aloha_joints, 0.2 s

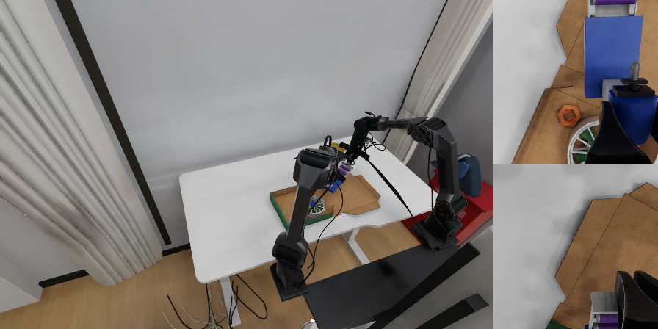R joints 12 121 -88 1 60 75, 401 -196 123, 0 0 -100, -88 -48 0, 7. L joints -45 113 -73 -9 31 25, 312 -29 149, 20 -38 -90, -88 -47 0, 34. Camera -323 530 961, 70 -20 -69, -28 -96 -1
[-0.780, 1.964, -1.278, -0.161, 0.535, 0.430, 0.34, 0.203, 2.113, -1.540, 0.019, 1.039, 1.313, 0.07]

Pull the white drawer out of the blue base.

[-0.779, 1.963, -1.278, -0.161, 0.536, 0.430, 0.20, 0.210, 2.114, -1.542, 0.013, 1.043, 1.322, 0.18]
